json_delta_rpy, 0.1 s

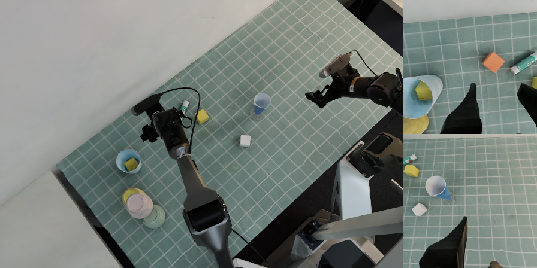R 254 -286 198, 55 1 -83, 0 -100 0, 100. L 493 156 119, 31 -3 -95, -10 -99 0, 61. Camera 150 282 1161, 22 -19 -96, -65 -76 0

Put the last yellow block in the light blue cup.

{"right": {"grip": 1.00}, "left": {"position": {"x": -1.9, "y": -14.1, "z": -3.6}, "rotation": {"roll": 0.0, "pitch": 0.0, "yaw": -0.6}, "grip": 0.61}}
